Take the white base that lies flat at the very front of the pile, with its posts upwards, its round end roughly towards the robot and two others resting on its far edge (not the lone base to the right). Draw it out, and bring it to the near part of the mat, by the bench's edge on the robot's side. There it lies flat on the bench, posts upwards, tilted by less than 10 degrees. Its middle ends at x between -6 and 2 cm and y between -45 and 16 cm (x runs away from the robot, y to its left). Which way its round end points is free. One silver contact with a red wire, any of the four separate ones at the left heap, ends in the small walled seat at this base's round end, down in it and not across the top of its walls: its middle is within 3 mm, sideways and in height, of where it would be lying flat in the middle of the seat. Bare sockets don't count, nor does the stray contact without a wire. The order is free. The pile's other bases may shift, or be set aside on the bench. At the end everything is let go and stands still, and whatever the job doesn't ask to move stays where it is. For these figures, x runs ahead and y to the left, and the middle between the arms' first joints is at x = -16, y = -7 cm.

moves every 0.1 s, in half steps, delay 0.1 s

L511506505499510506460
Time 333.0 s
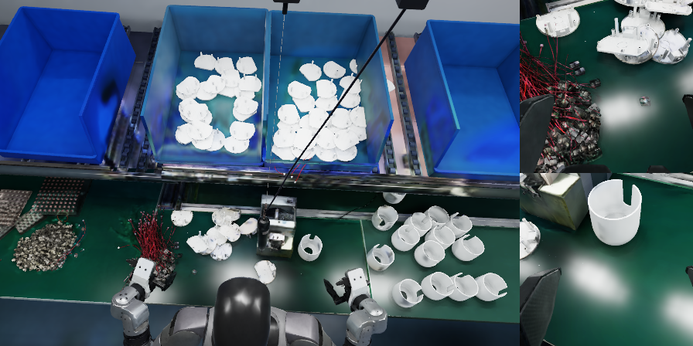C556 R562743319470560574594507533081e561740257 L428745325535558573591498458082e425743263

L521510508497522510460
L523512510498526514460
L525512511496528515477
L525514511496528517490e480472498
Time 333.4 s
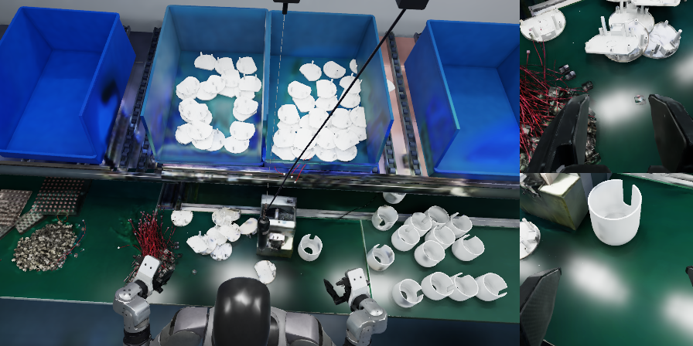C556 R562743319470560574594507533081e561740257 L432746326541561568585501448033e424742264

L523512512496526517500e479468496
L529512511497528512500
L532510515499530512500
L527512511497528512500
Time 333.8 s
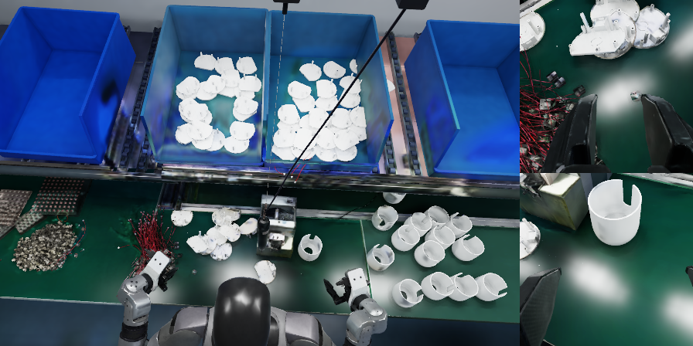C556 R562743319470560574594507533081e561740257 L436749328545568558574508433027e421737265

L525512511498528514500
L526512513498528516500
L522510514498524516500
L522510514498524516500e482472522
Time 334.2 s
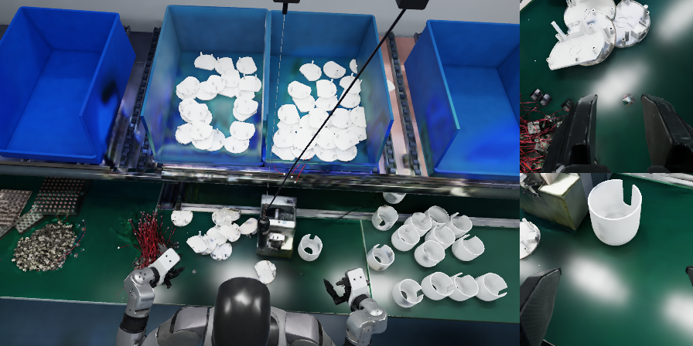C556 R562743319470560574594507533081e561740257 L441751330549572549562511422027e419735268

L522512514498526516500e483470524
L523510512497526512500
L527512511497528510500
L528510513497528512500
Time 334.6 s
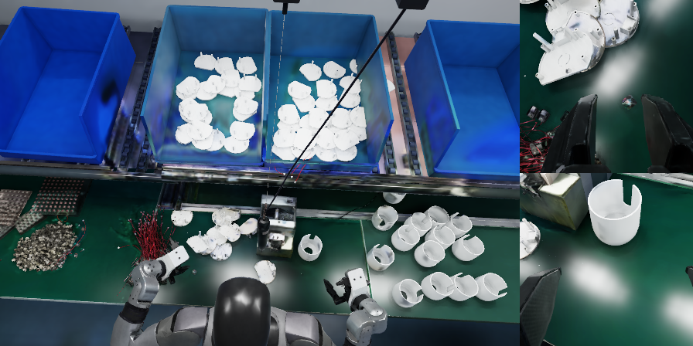C556 R562743319470560574594507533081e561740257 L445754332549579538546514412027e416730273

L524510514498526514500
L523512512498526514500
L525512511498528514500
L523510512499526512500
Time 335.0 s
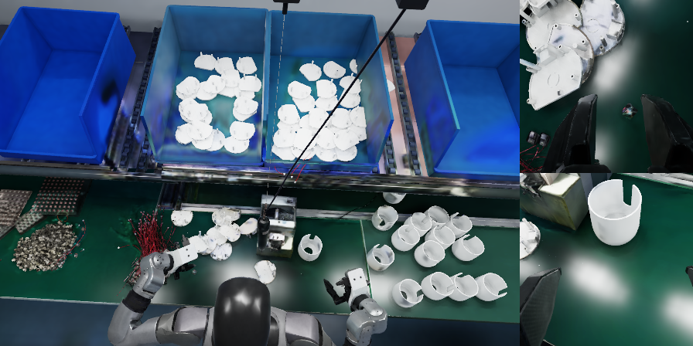C556 R562743319470560574594507533081e561740257 L450756334547583528529516406027e414726280

L523512512497526512500
L523514512496526515500
L521512512496526515500
L521516510496526515500
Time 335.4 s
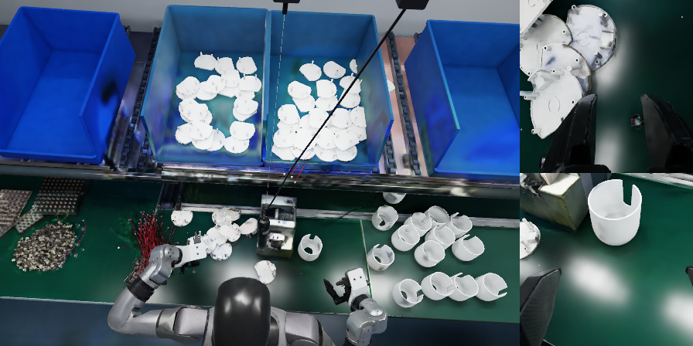C556 R562743319470560574594507533081e561740257 L455757336545587519512516402027e414722288

L521518510496528515500
L517516510496524517500
L517518508496526517500
L519516510496528519500
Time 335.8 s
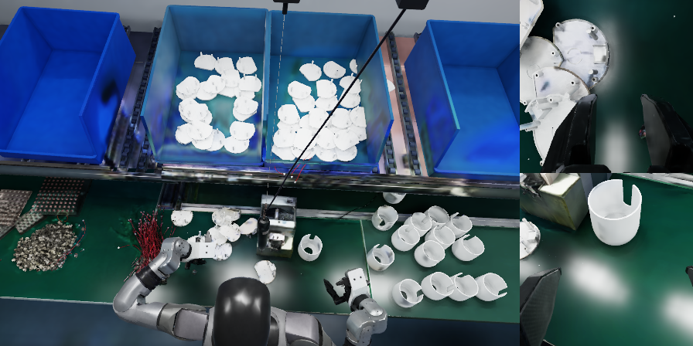C556 R562743319470560574594507533081e561740257 L460760338540591509494513401027e416722296

L515514510498524516500
L513512513498522514500
L516512514500520514500
L520510520502522514500e521492542
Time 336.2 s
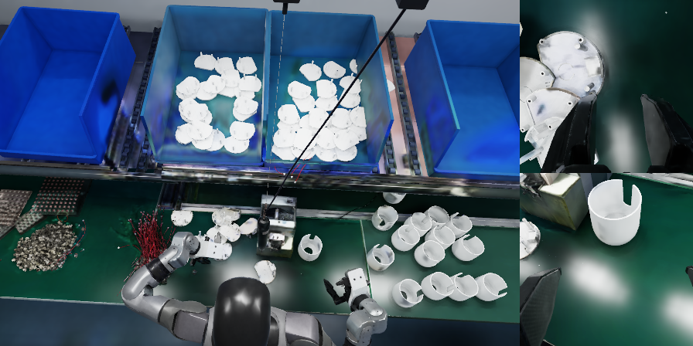C556 R562743319470560574594507533081e561740257 L464763339534594501478509403027e420723303

L516508518501518512500e518486534
L514510515499516510500
L517510510499514508500
L518504514501514508500
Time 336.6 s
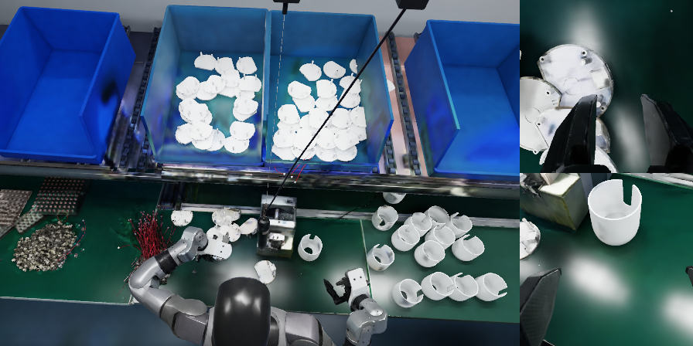C556 R562743319470560574594507533081e561740257 L467766340527596495467505406027e423723309

L514500519505512508500
L514500519505512506500e515482523
L512498517505510506500e512478521
L511498513502508504500
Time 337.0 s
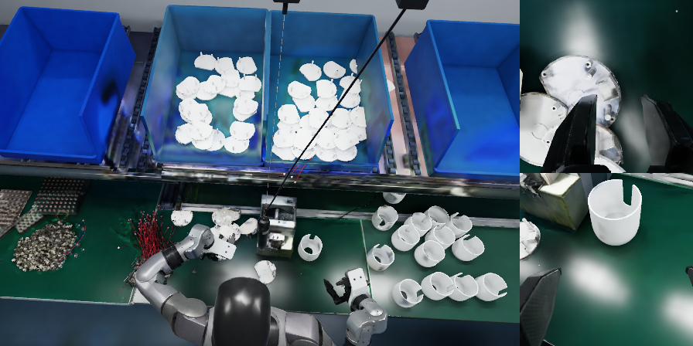C556 R562743319470560574594507533081e561740257 L469767342522597494460504409027e426723312

L513500509500508502500
L515496512502508500500
L512492515504508502500
L510492517506508501500e510480515
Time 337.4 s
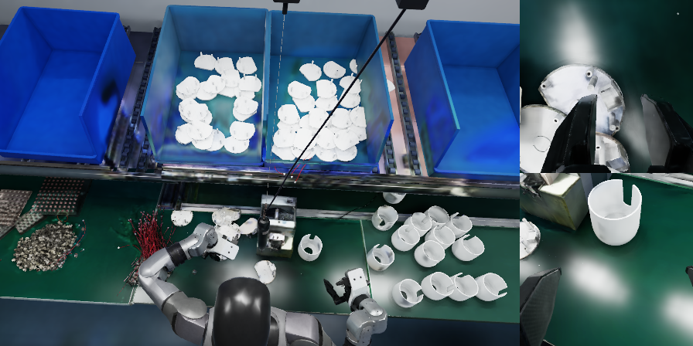C556 R562743319470560574594507533081e561740257 L470769341521597490456500410027e428722314

L510490517506508503500e510476515
L511492513504506502500
L513496509
L513494513504506500500
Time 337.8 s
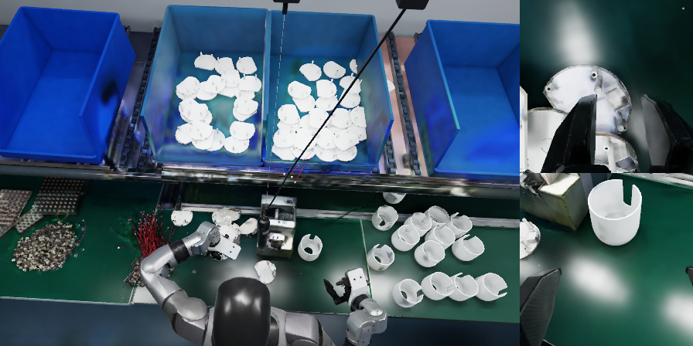C556 R562743319470560574594507533081e561740257 L471770343517598490453499412027e429720316

L514490515504506500500
L514490517506508501500
L512490517506506501500e511480513
L512490519506506501500e511478513
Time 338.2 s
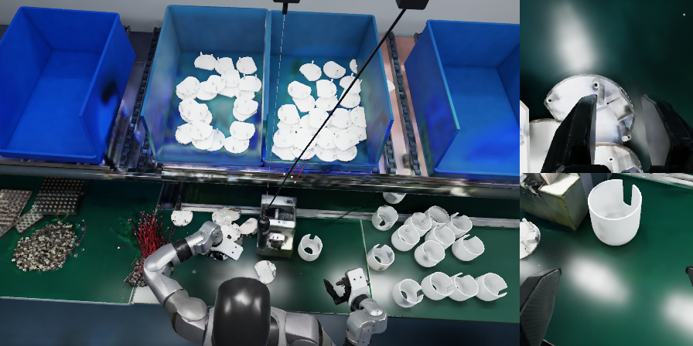C556 R562743319470560574594507533081e561740257 L473770343516598488450498414027e431720318

L511492513504506500500
L511494509
L511488511
L509486513
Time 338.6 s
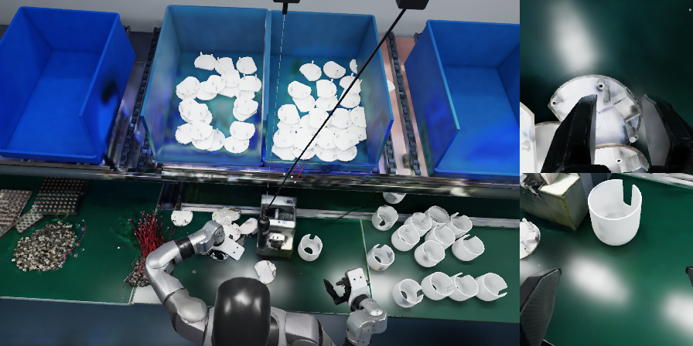C556 R562743319470560574594507533081e561740257 L473771343513598488447497415027e432718319

L509484513
L509484513506502497500
L509484513
L507488509
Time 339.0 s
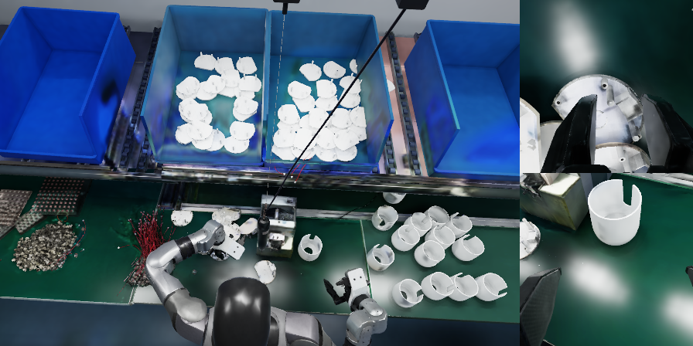C556 R562743319470560574594507533081e561740257 L474771344514598489447498415027e432718319

L505492506
L502494504
hold
hold
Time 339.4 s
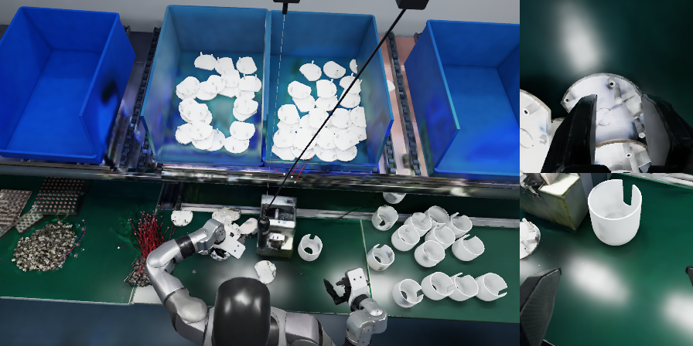C556 R562743319470560574594507533081e561740257 L474770345515598490446500416027e433718320

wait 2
L498512500
L496524502
L494524501
L494522501
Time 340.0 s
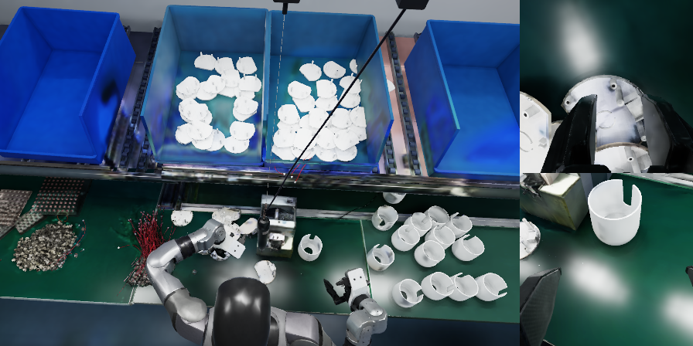C556 R562743319470560574594507533081e561740257 L474772345516598490447500415027e433719320

L494520501
L494520501
L496518498
L496512498500500502474
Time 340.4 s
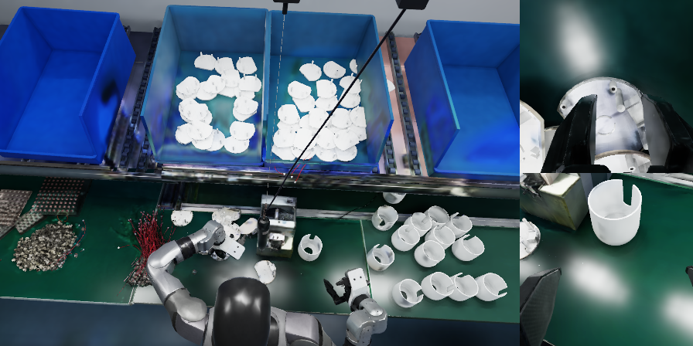C556 R562743319470560574594507533081e561740257 L474774345516598490447500415027e433720319

L496510498500500502474
L496506498500500502487
L496506498
L496506498
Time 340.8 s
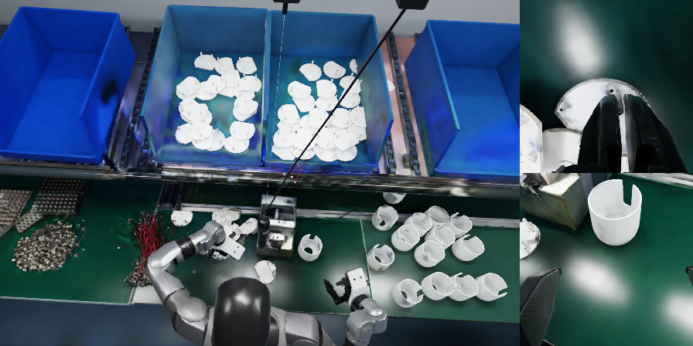C556 R562743319470560574594507533081e561740257 L474774345516598490447500415004e433720319

L496506498
L495506489
L493504477
L494504466
L495504458496502502497
L499504468
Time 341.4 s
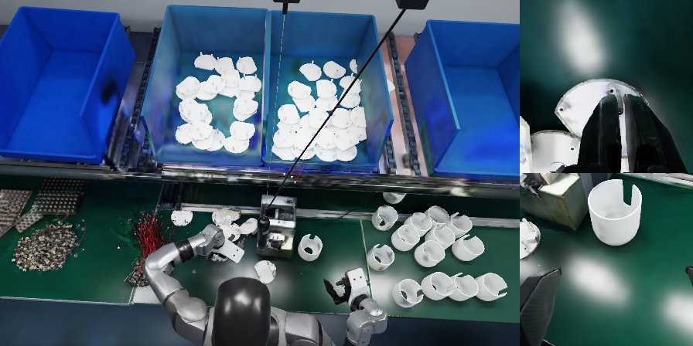C556 R562743319470560574594507533081e561740257 L473774342515599492447502415004e431720318

L498504466496506500497
L498504464496508500497
L495502456494510501497
L495504456494510501497
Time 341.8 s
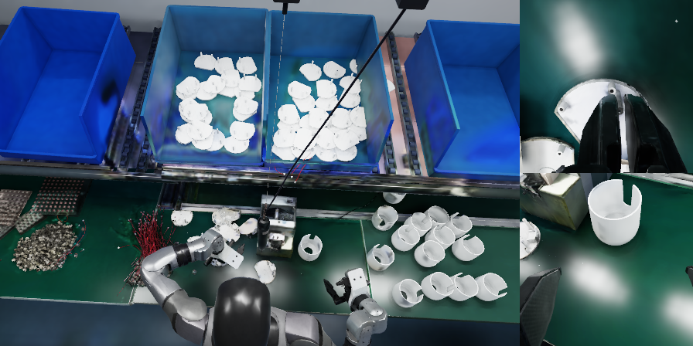C556 R562743319470560574594507533081e561740257 L473774337515599492444502417004e429719316

L499504468496506500497
L499502468496506500497
L498502464496506502497
L495502458496508500497
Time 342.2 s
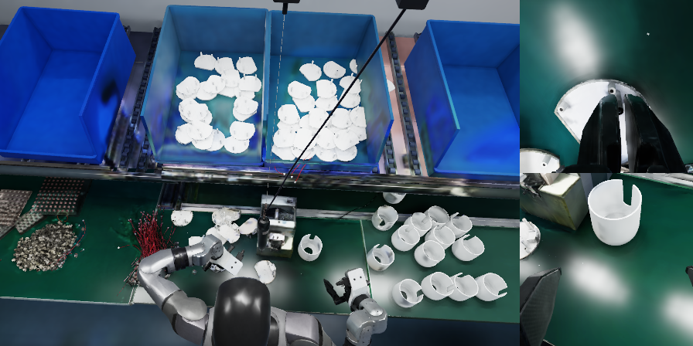C556 R562743319470560574594507533081e561740257 L473774333514599491441501419004e427719315

L497502458496508500497
L497502470498506500497
L499502470498506500497
L497502468498506502497
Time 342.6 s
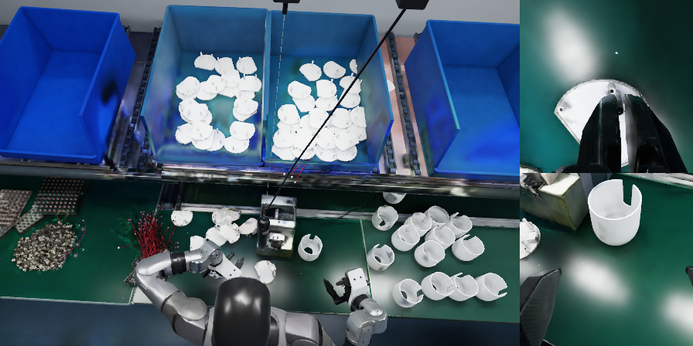C556 R562743319470560574594507533081e561740257 L473774327514598489438500421004e426719313

L496502462498506502497
L496502460498508502497
L495502474
L497502472498506500497
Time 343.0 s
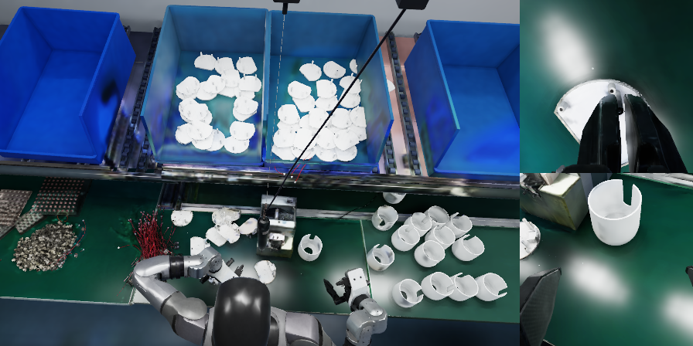C556 R562743319470560574594507533081e561740257 L472774322513598488435500424004e425719312

L495502470500506500497
L494502462498508500497
L496502464498508500497
L497504468498506500497
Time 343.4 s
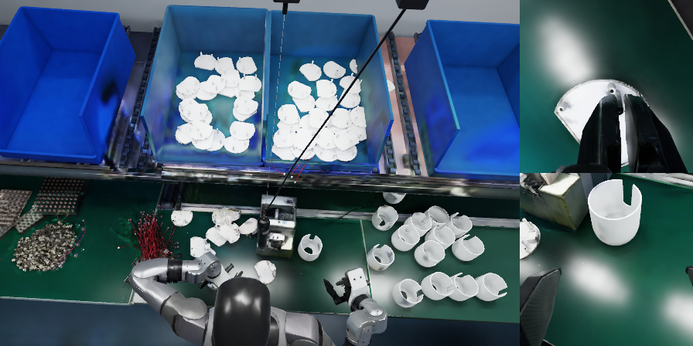C556 R562743319470560574594507533081e561740257 L472774317513598488432500426004e424719311

L497504474
L495504476
L495504476
L495504474
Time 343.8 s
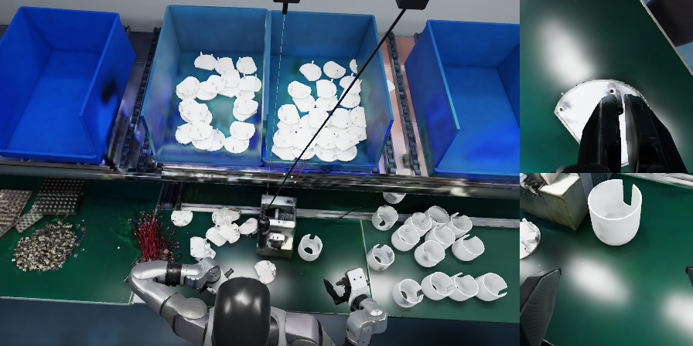C556 R562743319470560574594507533081e561740257 L472774315513598489432501427004e423719310

L495506472
L495506476496502502514
L496504482496502502508
L496504486496502502505
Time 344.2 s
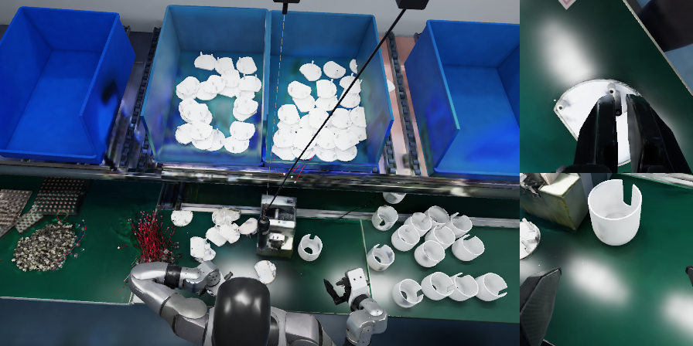C556 R562743319470560574594507533081e561740257 L471774312513599489432501427013e423719310

L499502490
L497502492
L497502492
L499494492
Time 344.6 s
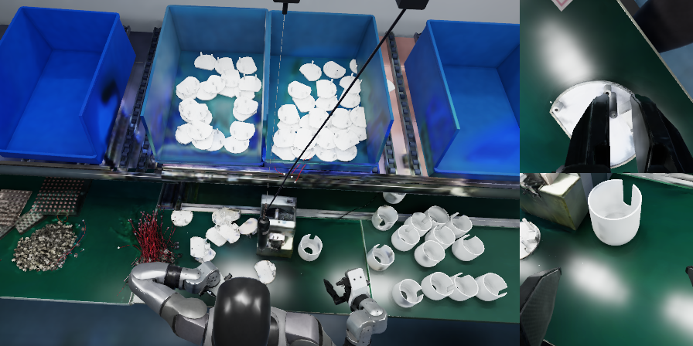C556 R562743319470560574594507533081e561740257 L471774312513599489431501427012e423719310

L497486494
L498472498
L498464502
L485456512
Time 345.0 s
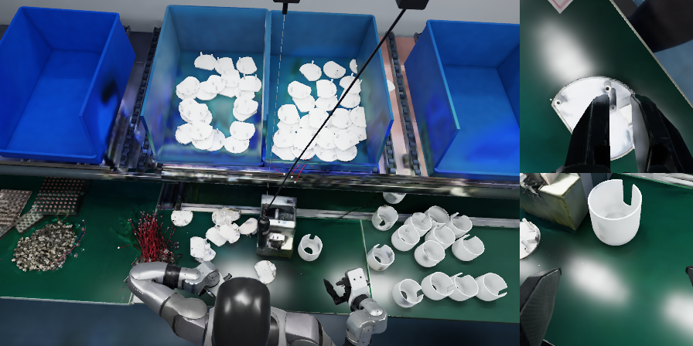C556 R562743319470560574594507533081e561740257 L471771312512599489431500428012e422716308

L472452521
L480466518
L499482508
L504494500
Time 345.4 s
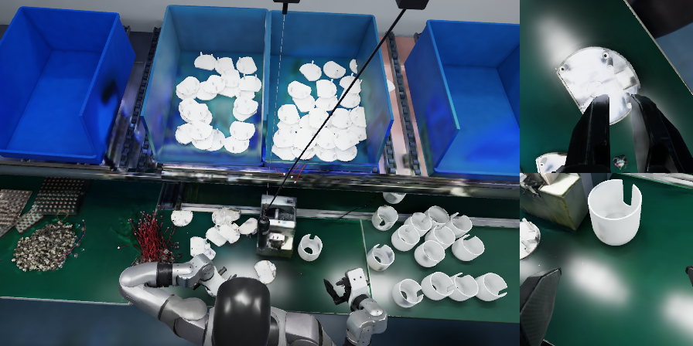C556 R562743319470560574594507533081e561740257 L467765314512599489431500427012e420712305

hold
hold
hold
hold
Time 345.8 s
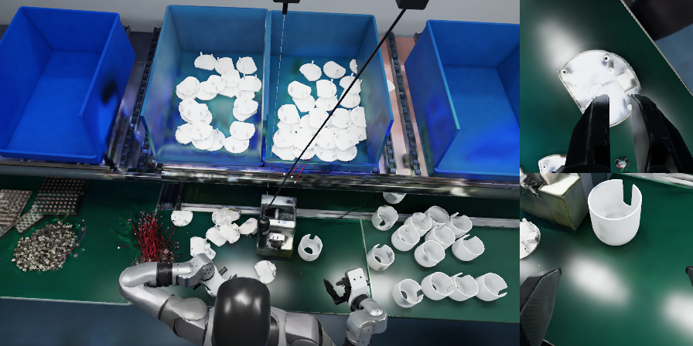C556 R562743319470560574594507533081e561740257 L468765314512599488431500428012e420712305

hold
hold
L491498511500494500500
L484496518500490502500
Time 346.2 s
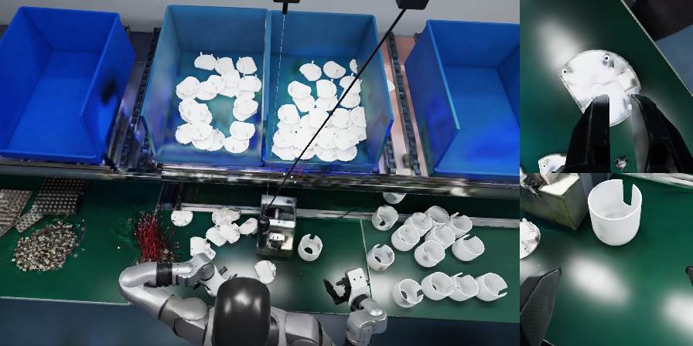C556 R562743319470560574594507533081e561740257 L467765315512599488431500427012e419711304

L479494524500488502500
L480494522500488502500
L479492524500488502500
L479494524500488502500
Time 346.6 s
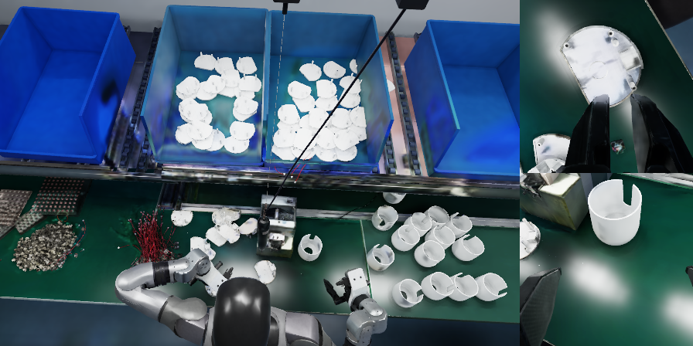C556 R562743319470560574594507533081e561740257 L463764319512599490437499422012e418709302

L479492524500488502500
L481496526502488504500
L479498526502488504500
L479500526502488502500
